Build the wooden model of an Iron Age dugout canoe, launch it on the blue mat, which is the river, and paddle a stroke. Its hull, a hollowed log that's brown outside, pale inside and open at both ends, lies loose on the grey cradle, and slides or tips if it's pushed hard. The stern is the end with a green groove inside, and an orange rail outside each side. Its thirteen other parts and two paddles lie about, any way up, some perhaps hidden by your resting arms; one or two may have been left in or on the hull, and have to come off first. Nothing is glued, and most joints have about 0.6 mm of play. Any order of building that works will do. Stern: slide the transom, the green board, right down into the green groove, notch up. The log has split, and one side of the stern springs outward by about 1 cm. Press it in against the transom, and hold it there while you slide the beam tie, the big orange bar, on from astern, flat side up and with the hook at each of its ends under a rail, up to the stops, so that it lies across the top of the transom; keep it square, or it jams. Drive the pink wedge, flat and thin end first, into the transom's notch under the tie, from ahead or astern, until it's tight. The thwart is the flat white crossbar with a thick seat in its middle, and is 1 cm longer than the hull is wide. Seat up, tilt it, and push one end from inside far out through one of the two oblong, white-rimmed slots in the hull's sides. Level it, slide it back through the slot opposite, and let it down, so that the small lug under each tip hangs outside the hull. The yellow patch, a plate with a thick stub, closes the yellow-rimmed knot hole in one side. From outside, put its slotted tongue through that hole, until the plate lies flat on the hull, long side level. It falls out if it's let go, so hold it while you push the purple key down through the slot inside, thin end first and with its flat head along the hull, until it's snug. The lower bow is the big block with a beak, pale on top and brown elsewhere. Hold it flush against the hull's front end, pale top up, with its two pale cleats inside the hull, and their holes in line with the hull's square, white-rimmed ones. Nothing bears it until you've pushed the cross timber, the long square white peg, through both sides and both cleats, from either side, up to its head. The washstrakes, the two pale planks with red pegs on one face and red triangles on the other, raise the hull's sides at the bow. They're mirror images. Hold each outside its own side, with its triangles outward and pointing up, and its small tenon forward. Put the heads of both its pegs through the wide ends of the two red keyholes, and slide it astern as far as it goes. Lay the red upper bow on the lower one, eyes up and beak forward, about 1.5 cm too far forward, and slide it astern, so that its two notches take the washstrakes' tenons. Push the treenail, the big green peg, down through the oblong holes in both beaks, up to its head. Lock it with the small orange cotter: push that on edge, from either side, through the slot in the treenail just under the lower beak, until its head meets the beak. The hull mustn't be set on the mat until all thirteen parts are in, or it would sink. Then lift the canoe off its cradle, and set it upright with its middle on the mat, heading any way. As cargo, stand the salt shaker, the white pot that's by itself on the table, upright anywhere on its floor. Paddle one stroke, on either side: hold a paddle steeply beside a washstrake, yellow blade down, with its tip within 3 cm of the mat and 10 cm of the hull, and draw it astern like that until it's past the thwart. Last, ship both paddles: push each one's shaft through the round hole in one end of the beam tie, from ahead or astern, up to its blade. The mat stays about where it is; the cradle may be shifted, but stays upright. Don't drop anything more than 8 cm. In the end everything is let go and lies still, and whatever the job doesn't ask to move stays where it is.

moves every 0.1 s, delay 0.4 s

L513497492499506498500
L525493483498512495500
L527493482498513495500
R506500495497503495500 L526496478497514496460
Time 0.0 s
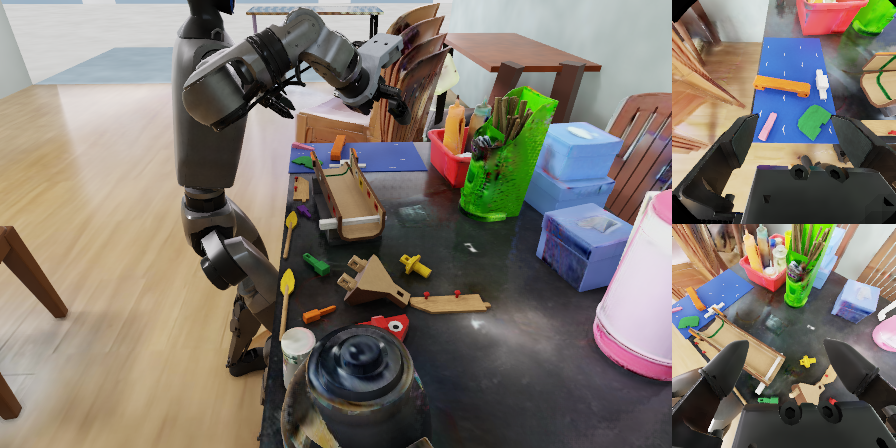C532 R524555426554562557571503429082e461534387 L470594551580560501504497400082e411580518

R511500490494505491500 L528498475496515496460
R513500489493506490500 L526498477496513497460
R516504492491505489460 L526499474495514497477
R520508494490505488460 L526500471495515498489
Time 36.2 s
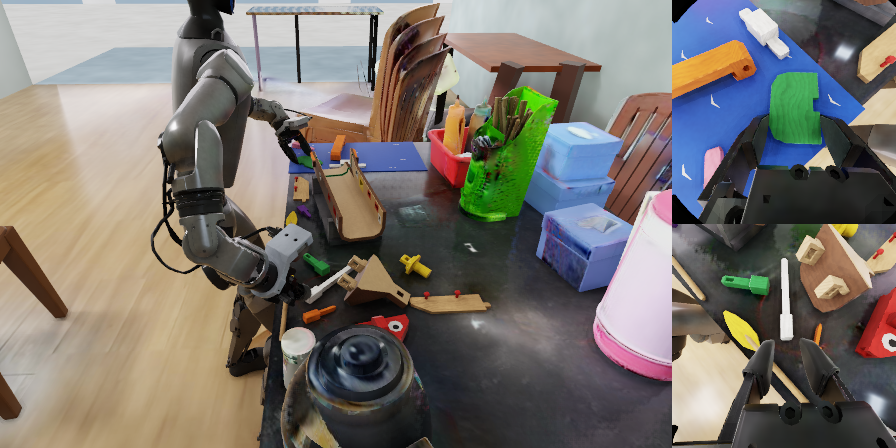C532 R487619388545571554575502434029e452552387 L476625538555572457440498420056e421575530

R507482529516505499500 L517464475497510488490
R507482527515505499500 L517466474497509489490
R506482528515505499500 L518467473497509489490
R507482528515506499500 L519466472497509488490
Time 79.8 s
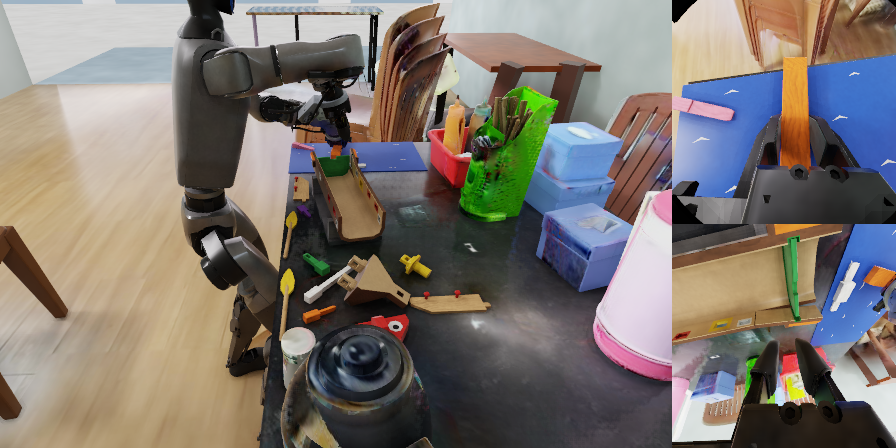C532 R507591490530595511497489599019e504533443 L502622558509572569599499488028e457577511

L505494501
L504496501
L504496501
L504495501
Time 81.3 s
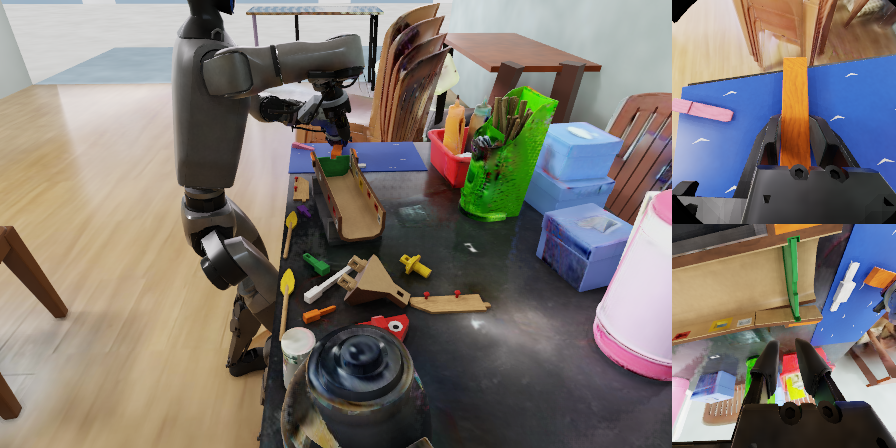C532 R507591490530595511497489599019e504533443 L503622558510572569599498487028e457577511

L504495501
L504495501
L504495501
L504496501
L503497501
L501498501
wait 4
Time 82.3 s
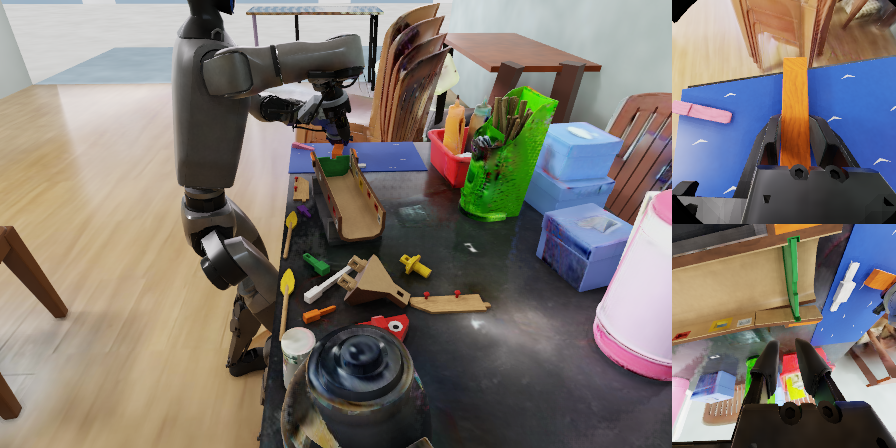C532 R507591490530595511497489599019e504533443 L503621558511571569599498486028e458577511

R502502495503506504500
R504505489506511509500
R505506486508515512508 L500488500
R504505488509516513508 L500475500
R503504490509516513505 L500476494500507500490
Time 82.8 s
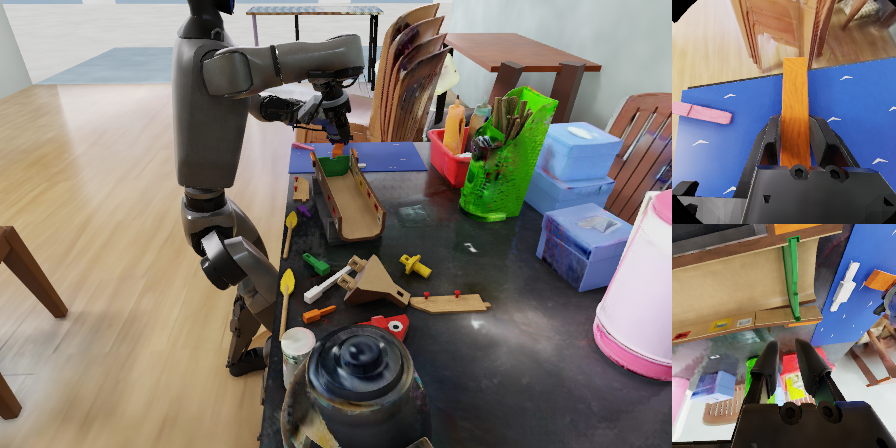C532 R507591490529595511497489599019e504533442 L504621558511571570599498486028e458577511

R503504490509516513500 L500485488499516500490
R503503491509516513500 L500491481499521500490
R503503492509516513500 L502490477499523499490
R503502492509516513500 L503489473499524499490
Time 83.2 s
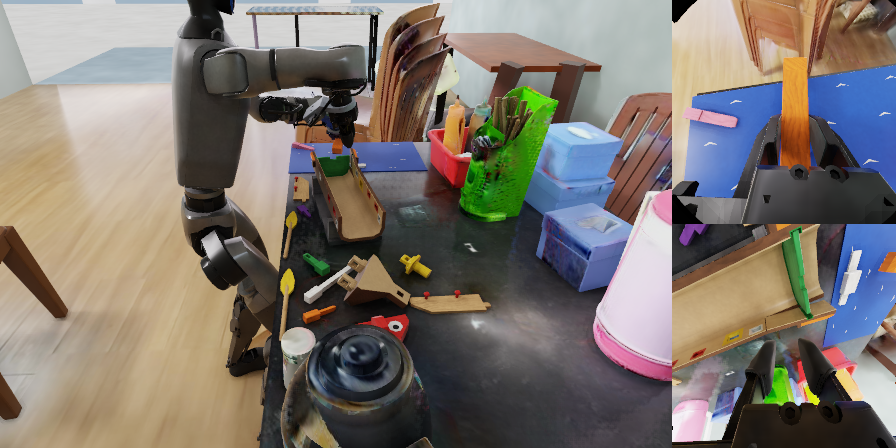C532 R509593485519597515517482597026e505536435 L504616559511570571599498486028e456578511

R504502492510517513500 L502489472500524499490
R504502492510517513500 L502489471499524499490
R503502493510516513500 L501490470499524500490
R503501493509516513500 L500491469499524500490
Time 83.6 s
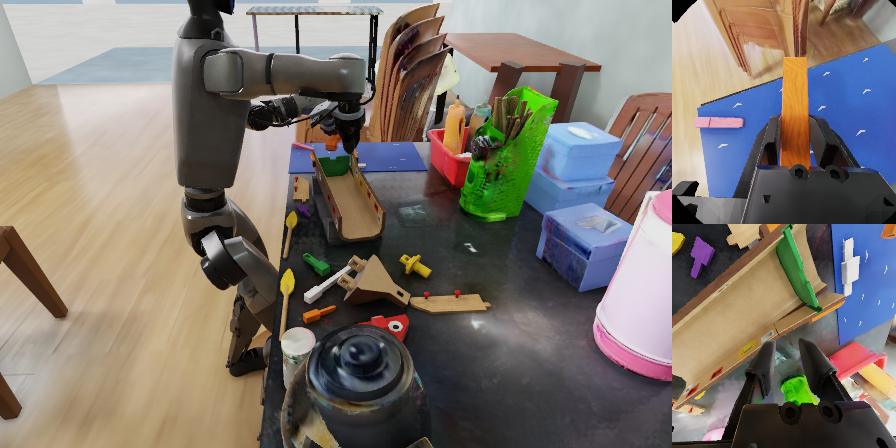C532 R510595481507597521539478589026e505539428 L502612553525570566593500464028e449582510

R503501493509516513500 L499492468499523500490
R504501493510517513500 L498492467499523500490
R504501493510517513500 L498492468498523500490
R504501493510516513500 L497493468498523501490
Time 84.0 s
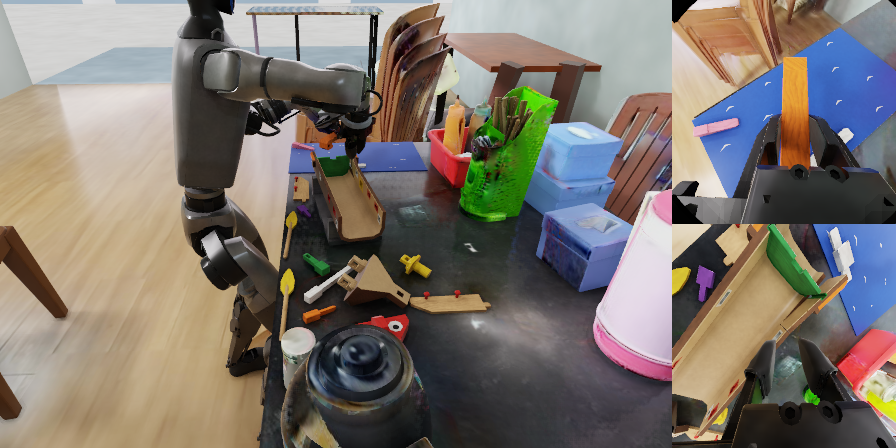C532 R512597478497595531560477577026e503541421 L503608545543570557580500440028e443585510

R503500494510516513500 L497493468498523501490
R503501493510516513500e491509485 L497494468498523501490
R503500494510516512500e492509487 L496495471498522501490
R504498497507511507500 L496498479498515501490
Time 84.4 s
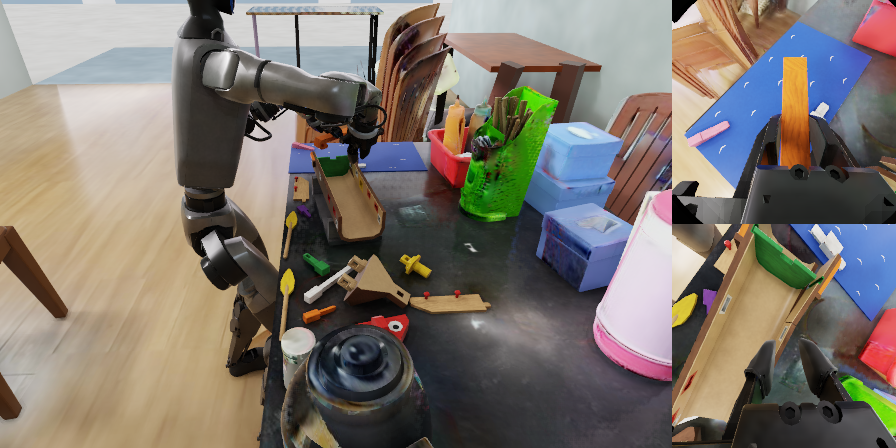C532 R513598474490591541577481561026e501543415 L502605534557570544561501421028e438585512

R505496499507509506500 L496499482498513501490
R503499497506509507500 L497500484498512501490
R502500495506509507500 L497499485498512501490
R502499496505508506500 L497500487497510501490e494495514
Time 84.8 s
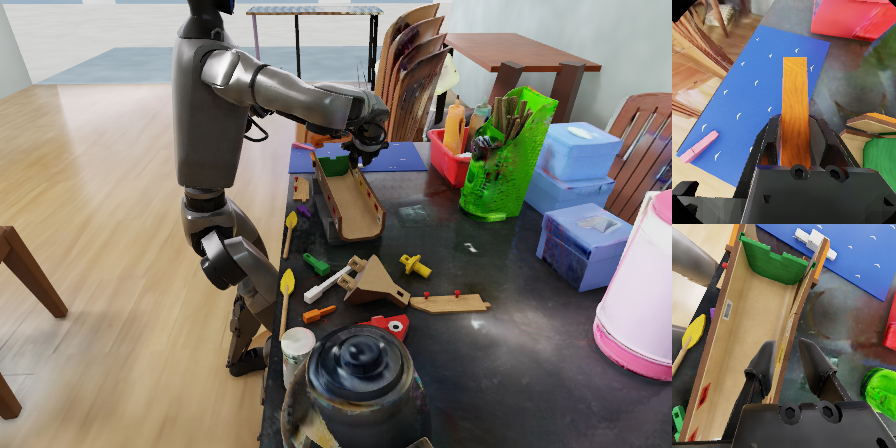C532 R514600471485584552589489543026e498546411 L502602525566570528538501408028e436585514

R502499497505507506500 L498500488497509500490e493493516
R503500497505508506500 L499499489497509500490
R503500496505509506500 L499499488497510500490
R503500496505509506500 L499499489497510500490
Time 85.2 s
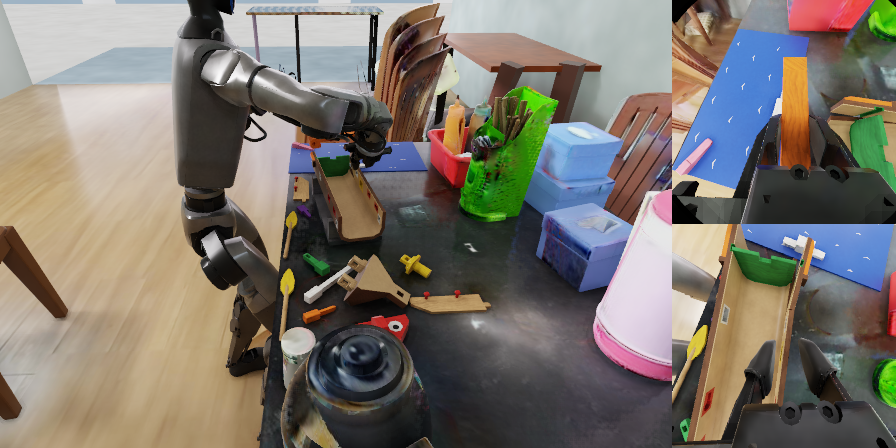C532 R515600470485580558594493534026e497546409 L501601520568571518524502403028e435584517

R502499497503506505500 L499499493498507500490
R501498498502503503500 L500499497498503499490e498495507
R501498499 Le498496506
hold
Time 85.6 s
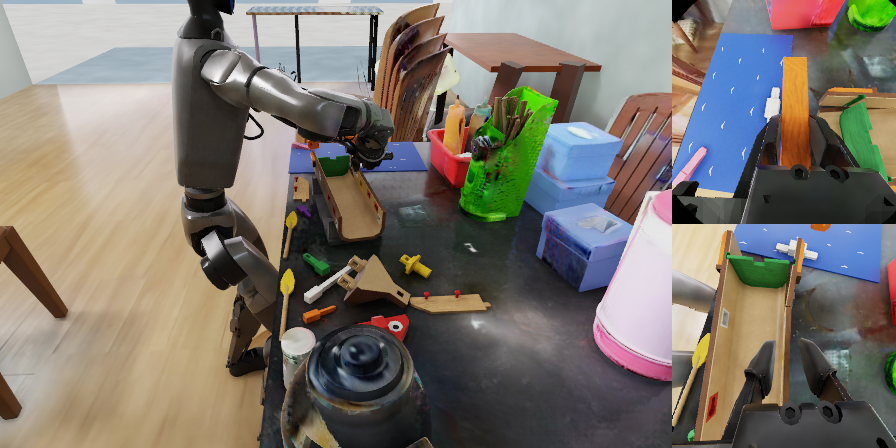C532 R515601469485576563597499525026e495547407 L501601516570571509512502401028e434582522

L500499499497498500490
L500499502498498500490
L500500502
L500500504
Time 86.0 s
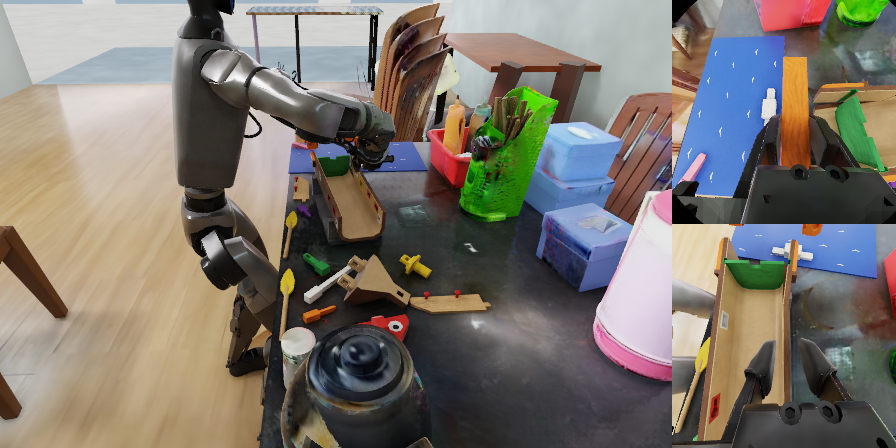C532 R516600468485575565598501521026e495547407 L501601515570571506506502400028e433580524

L500499504
L500499504
L500500504
L500500504
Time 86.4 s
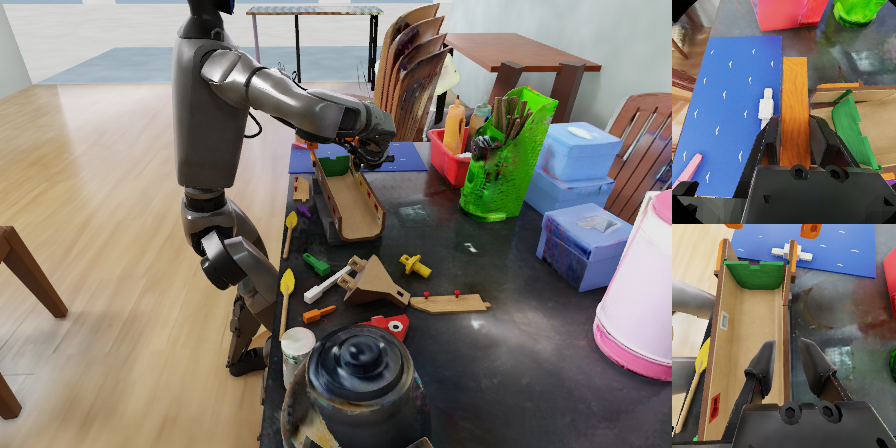C532 R516600469485574565598501521026e495547407 L501601514570571505505501400028e433580524

L500500504
L500500503
L500500504
L500500503
L500500503
L500500503
L500500503
L500500503
L500500502
L500500503
L500500503
L500500502
L500500503
L499500503
R499506505 L498503502498498501490
R498511510 L497506502497498502490
R499511509 L497506502497498502490
R499511506 L499504499498498501490
R500511505 L500502498
R499511506 L500501497
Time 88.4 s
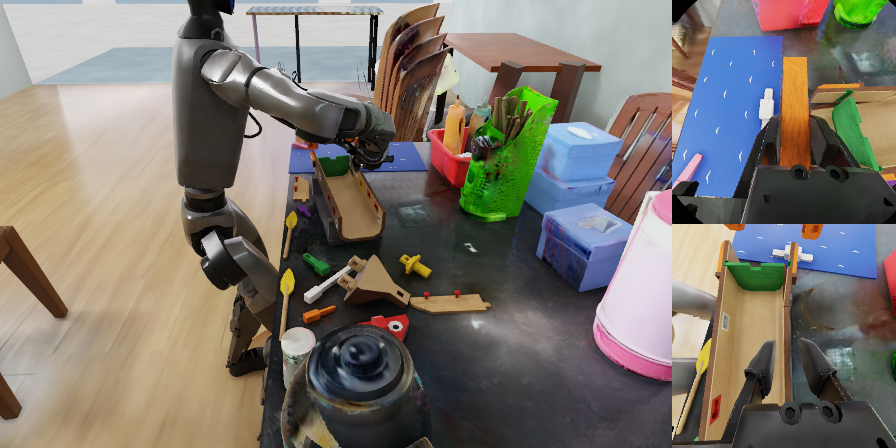C532 R515601470485574566598502521026e495548407 L501601514570571505506501400028e433580524

R499510505 L500501498e500499502
R499508503 L500501498e499498503
R499508504 L500500498
R499509504
